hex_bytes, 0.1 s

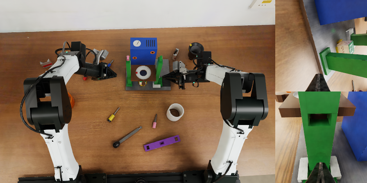R 130 727 362, -96 27 9, 9 -1 100, 3. L -104 735 378, 80 59 10, 60 -77 -23, 2. Camera 787, 1 93 37, 100 -1 0

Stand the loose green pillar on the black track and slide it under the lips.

7FD80682A800800800FC8800800800800800800F96
